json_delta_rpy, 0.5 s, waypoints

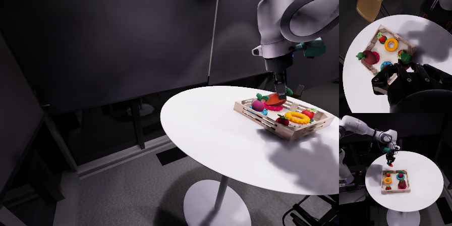R 513 -56 166, -21 -37 -91, -49 84 -22, 36. Camera 275 565 378, 77 -40 -49, -47 -88 -3

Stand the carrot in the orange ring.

{"arm": {"position": {"x": -34.8, "y": -110.4, "z": -6.5}, "rotation": {"roll": -7.3, "pitch": 30.3, "yaw": 17.5}, "grip": 0.00}}
